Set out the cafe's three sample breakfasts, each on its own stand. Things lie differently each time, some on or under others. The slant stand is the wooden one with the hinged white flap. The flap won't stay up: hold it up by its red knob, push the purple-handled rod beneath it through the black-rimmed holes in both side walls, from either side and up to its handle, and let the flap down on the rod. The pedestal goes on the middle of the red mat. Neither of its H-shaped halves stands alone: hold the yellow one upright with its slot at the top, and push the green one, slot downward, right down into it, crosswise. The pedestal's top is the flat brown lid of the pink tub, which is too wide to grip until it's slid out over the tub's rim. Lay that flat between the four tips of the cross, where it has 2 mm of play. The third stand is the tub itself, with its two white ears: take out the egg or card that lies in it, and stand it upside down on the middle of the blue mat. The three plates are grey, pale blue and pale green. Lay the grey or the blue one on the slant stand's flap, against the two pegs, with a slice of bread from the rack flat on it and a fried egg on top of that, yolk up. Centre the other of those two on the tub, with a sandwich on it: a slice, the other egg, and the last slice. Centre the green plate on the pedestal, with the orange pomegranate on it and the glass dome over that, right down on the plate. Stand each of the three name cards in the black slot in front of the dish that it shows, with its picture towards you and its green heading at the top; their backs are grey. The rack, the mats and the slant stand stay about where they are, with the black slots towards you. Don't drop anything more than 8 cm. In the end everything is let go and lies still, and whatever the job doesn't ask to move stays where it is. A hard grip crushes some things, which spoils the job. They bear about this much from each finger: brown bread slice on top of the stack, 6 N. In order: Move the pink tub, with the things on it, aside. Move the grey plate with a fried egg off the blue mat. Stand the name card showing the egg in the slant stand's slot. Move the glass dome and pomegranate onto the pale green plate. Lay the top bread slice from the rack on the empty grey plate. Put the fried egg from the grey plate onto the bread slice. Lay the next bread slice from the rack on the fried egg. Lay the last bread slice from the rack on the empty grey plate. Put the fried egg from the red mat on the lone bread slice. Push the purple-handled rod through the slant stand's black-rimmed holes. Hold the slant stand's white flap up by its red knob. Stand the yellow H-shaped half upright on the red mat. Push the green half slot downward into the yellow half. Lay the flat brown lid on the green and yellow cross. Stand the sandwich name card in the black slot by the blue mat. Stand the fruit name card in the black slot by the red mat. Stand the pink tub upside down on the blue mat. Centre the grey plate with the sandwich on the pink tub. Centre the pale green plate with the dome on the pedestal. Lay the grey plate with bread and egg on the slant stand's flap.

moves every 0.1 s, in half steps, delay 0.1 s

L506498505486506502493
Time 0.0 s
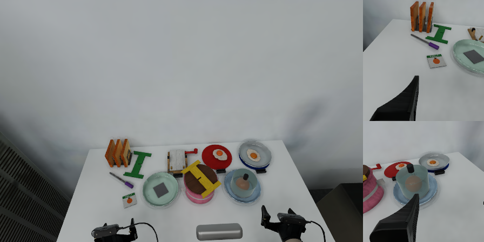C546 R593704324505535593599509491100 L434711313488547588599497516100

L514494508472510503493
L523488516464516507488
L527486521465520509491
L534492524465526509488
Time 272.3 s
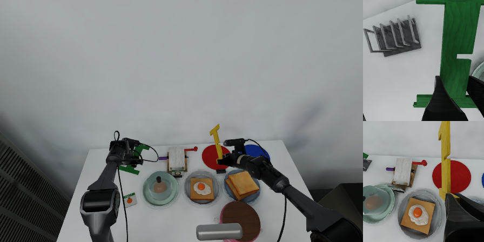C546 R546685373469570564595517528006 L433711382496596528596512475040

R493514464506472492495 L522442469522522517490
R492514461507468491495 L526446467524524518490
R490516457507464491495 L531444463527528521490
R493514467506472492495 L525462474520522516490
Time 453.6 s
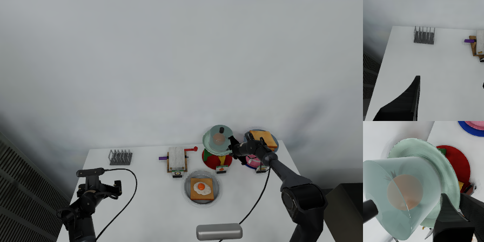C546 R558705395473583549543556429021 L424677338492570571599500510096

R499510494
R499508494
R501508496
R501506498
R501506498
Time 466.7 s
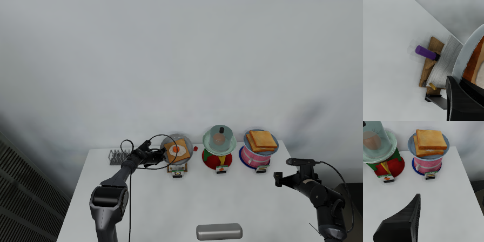C546 R604677347506570571600499493095 L473718394542575551575440527006

L501520521
L502520520
L502518517
L500514513
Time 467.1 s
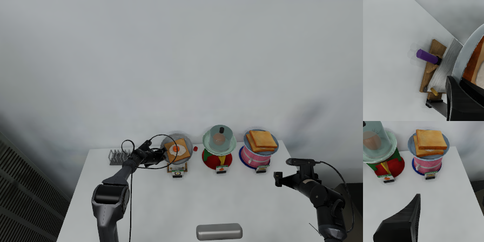C546 R604677347506570571600499493095 L473720397542575551575439528006

L503512510
L502510507
L502510507
L502510507
L502510507
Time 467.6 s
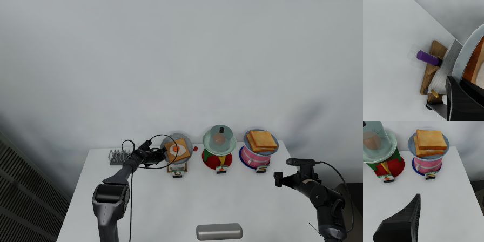C546 R604677347506570571600499493095 L473721397542575552575439528006

L502508504
L502504504
hold
hold
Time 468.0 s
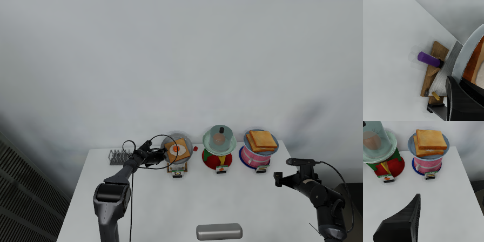C546 R604677347506570571600499493095 L473722398541575552575439528006

hold
hold
L496514502501498498496
L492530504
L490528503
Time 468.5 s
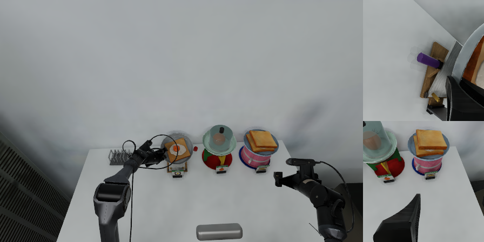C546 R604677347506570571600499493095 L473722399541574553574439527006

L491534498
L494534498
L491528498
L491526498
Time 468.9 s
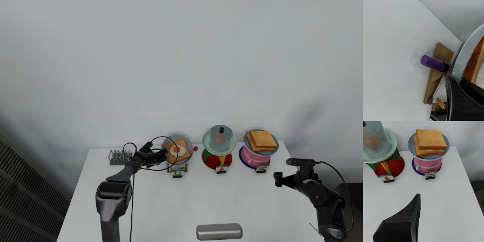C546 R604677347506570571600499493095 L473726400542573554574438527005

L493524499
L494518498
L493516492
L497512488
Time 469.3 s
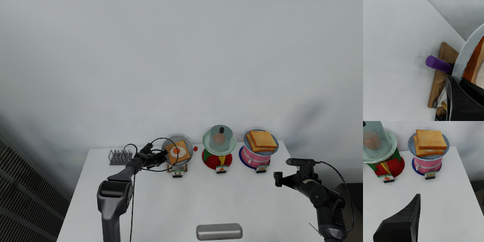C546 R604677347506570571600499493095 L473729400542574553574438527005

L499512482
L499510479
L498506483
L495502486
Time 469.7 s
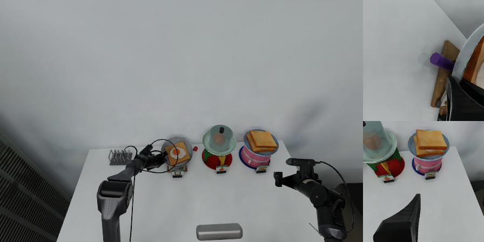C546 R604677347506570571600499493095 L473731399541573554573438528005

L496502489
L497502490
L497502490
L497502490
L496500492499502502518
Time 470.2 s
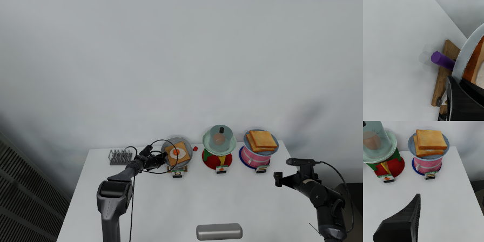C546 R604677347506570571600499493095 L473731398541573554573438528005

L499502494499502502518
L501502496500502500513
L500502497
hold
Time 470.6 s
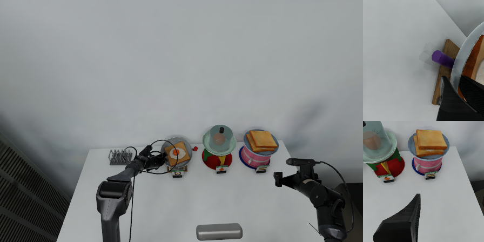C546 R604677347506570571600499493095 L472731398541574554574439528022

hold
hold
hold
hold
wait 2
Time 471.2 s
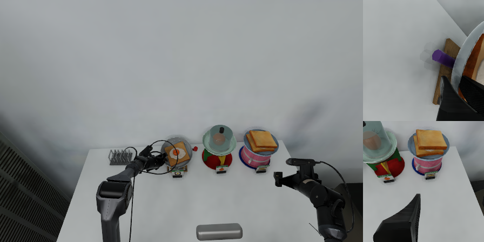C546 R604677347506570571600499493095 L472731397541574554574439528022

L490484487
L477468474
L464444459501498506514
L458432450501500508514
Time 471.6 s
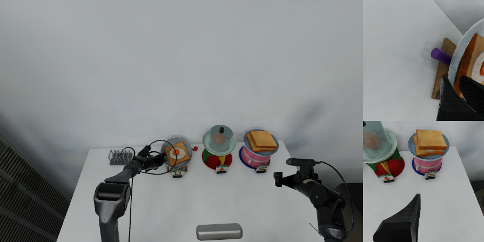C546 R604677347506570571600499493095 L470727395541573555574438527025

L449424435504500518524
L442422424506504525518
L434422418507504531527
L431426416508504532519
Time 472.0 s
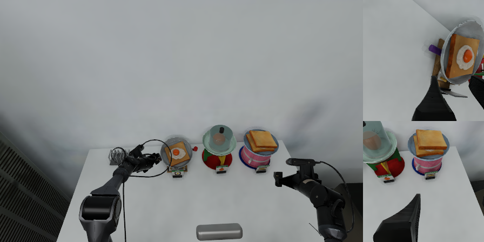C546 R604677347506570571600499493095 L462713385534575557580445524056

L428428413507502533518
L428432411509502535510
L425434411509502535513
L425436411509502535509
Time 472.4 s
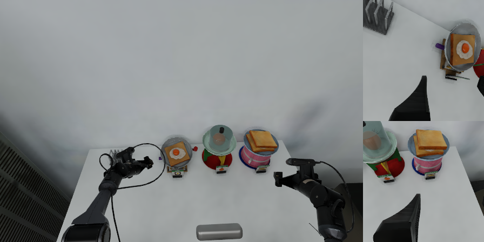C546 R604677347506570571600499493095 L451699371522576561589459519081

L432446421507502533517
L440454430507502531514
L444460436506502528507
L462476458504502518500
